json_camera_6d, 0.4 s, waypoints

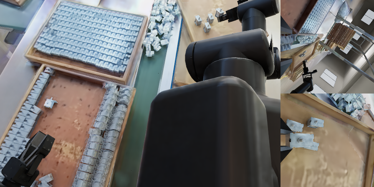R 405 -373 996, -28 -13 95, 89 -40 21, 20. L -271 127 568, 43 -79 44, 75 5 -66, 45. Camera 830, 0 -42 -91
{"right": {"position": [0.405, -0.373, 0.996], "rotation": [-0.355, -0.907, -0.228, 0.893, -0.401, 0.206], "gripper": 0.020}, "left": {"position": [-0.271, 0.127, 0.568], "rotation": [-0.496, -0.611, -0.616, 0.753, 0.050, -0.656], "gripper": 0.045}}

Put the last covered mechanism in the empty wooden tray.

{"right": {"position": [0.430, -0.368, 0.990], "rotation": [-0.338, -0.917, -0.212, 0.908, -0.376, 0.182], "gripper": 0.000}, "left": {"position": [-0.271, 0.127, 0.568], "rotation": [-0.496, -0.611, -0.617, 0.753, 0.051, -0.656], "gripper": 0.046}}
